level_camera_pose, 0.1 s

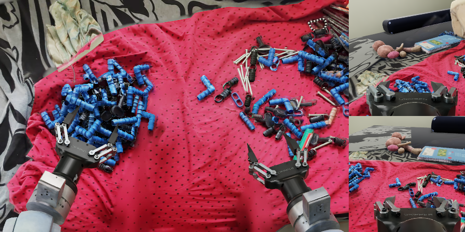R 197 992 309, -25 45 86, 95 -2 30, 80. L -160 960 353, 30 33 89, 92 16 -37, 87. Camera 1107, 0 94 34, 100 0 0
R549748327475545586595498530080 L460740338530533589592516463087

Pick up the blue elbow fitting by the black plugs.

R546749333473549583594497533067 L462737339535535587587521456077
